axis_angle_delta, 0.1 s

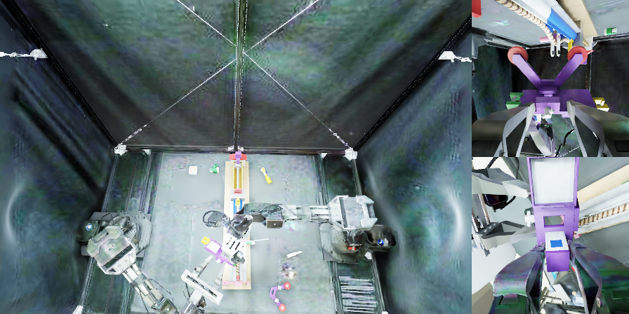R -96 13 253, -44 24 -86, 75 -44 -50, 22. L -124 62 227, 84 -48 -25, 49 87 -1, 39. Camera -208 17 1216, 45 -1 -89, 2 -100 2

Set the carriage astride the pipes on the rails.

right position: 0.0 0.0 0.0; gripper: 0.0
left position: -1.4 0.5 0.3; rotation: 0.34 0.17 -0.92 0.4; gripper: 3.9
